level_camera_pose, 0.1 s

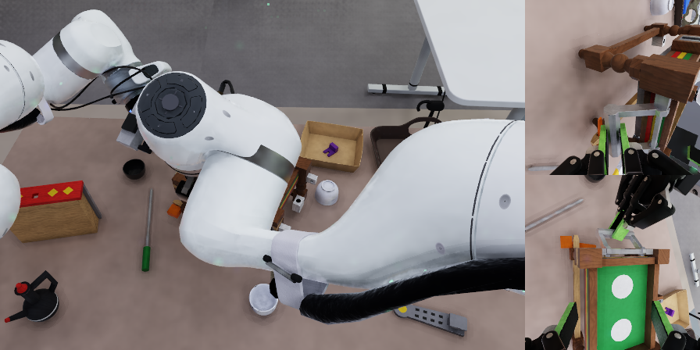R -98 555 468, -2 87 49, 36 -45 82, 88. L -168 652 561, 55 62 -57, 58 -77 -28, 16. Camera 743, 0 78 63, 100 0 0
R475639367498587549536455582088 L458663390555562443558423472016

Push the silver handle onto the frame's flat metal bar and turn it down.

L460664390562549439546414477000
